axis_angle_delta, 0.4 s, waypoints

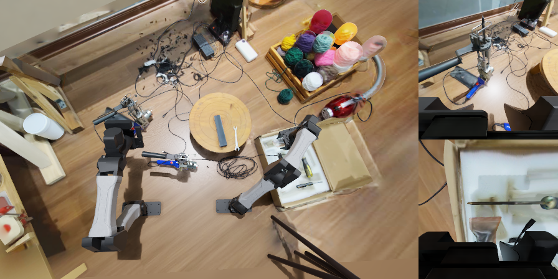R 335 -514 105, 2 -11 -99, -97 -24 1, 56. L 334 250 230, 74 0 -67, 1 -100 1, 73. Camera 107 -33 1079, 25 -8 -97, -2 -100 8

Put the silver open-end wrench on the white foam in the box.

right position: 0.1 0.8 5.1; rotation: -0.44 -0.52 0.73 5.4; gripper: 5.6
left position: 0.0 0.0 0.0; rotation: 0.07 1.00 -0.06 0.1
